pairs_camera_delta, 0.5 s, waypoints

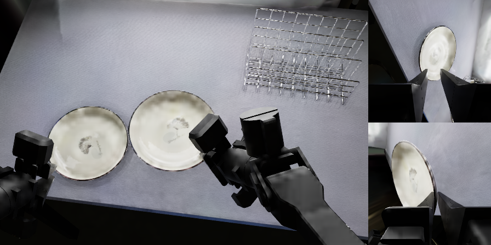R 41 65 724, -53 -10 84, 53 74 42, 4. L -253 96 709, 25 -18 95, 28 -93 -25, 21. Camera 772, -1 -46 -89

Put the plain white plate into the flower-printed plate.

R: position x=-142 y=-18 z=+23 rotation rx=-2.1 ry=-2.3 rz=-8.5 grip=-4 | L: position x=+0 y=+0 z=+0 rotation rx=+0.0 ry=+0.0 rz=+0.0
